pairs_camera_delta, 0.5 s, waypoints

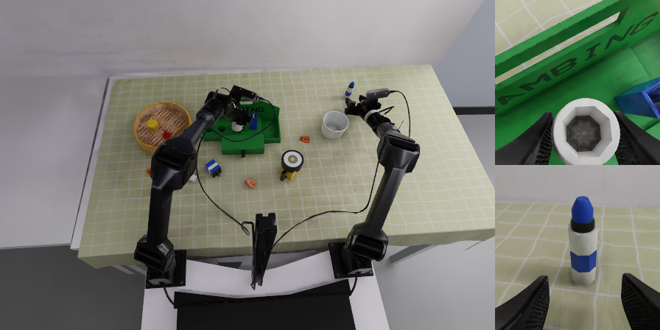R 437 -268 1231, -22 -64 74, 97 -19 13, 53. L -35 -177 1119, 23 5 97, 88 41 -23, 42. Camera 991, 0 -48 -88

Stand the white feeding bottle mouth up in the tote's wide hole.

R: position x=-1 y=-3 z=+4 rotation rx=-0.1 ry=+0.1 rz=-0.8 grip=+1 | L: position x=+0 y=+1 z=+3 rotation rx=+0.2 ry=+0.3 rz=+0.0 grip=-42
